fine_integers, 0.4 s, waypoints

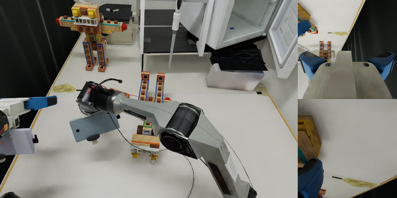R 379 165 58, 48 18 -86, -38 93 -2, 29. L 287 325 209, 75 15 -64, -13 99 7, 47. Camera -136 -16 705, 66 -5 -75, -3 -100 5
37883,16544,5773,-5074,25547,1096,2886,28683,32453,20859,-1148,22727,1527,4687

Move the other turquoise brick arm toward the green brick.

37967,16517,5773,-5115,25474,1084,5334,28969,32125,20825,-466,22787,1905,5318
